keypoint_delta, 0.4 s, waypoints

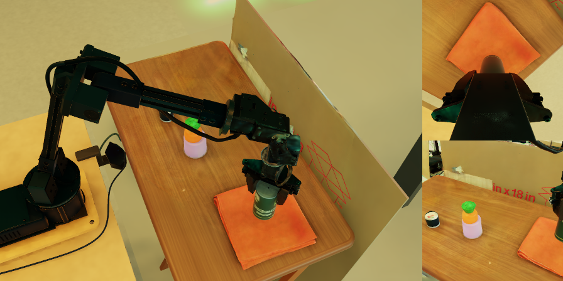R 97 637 386, 0 100 -2, 89 -1 -46, 39. Camera 746, 0 79 61, 100 0 0

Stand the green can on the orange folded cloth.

R502533499508499497489501507
